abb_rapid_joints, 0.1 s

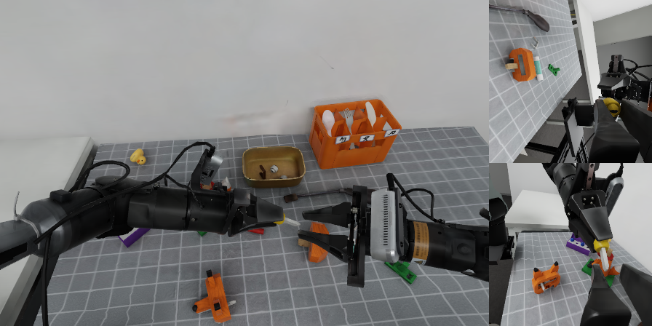R joints 22 80 -21 -65 -60 21, 212 -43 234, 28 94 -20, 96 -25 16, 23. L joints -19 84 -39 -91 57 48, 225 12 247, 7 -94 -33, -22 -34 91, 19. Camera 11 42 616, 66 2 -75, -1 -100 -3
T_ROB_R: MoveAbsJ [21.9,80.0,-20.9,-64.7,-59.8,20.6], vmax, fine, tool0;
T_ROB_R: g_MoveTo 22.6;
T_ROB_L: MoveAbsJ [-19.0,84.1,-39.2,-91.1,57.4,48.2], vmax, fine, tool0;
T_ROB_L: g_MoveTo 19.0;

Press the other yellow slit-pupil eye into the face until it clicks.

T_ROB_R: MoveAbsJ [24.5,80.6,-22.0,-62.7,-57.8,21.3], vmax, fine, tool0;
T_ROB_R: g_MoveTo 22.8;
T_ROB_L: g_MoveTo 0.0;
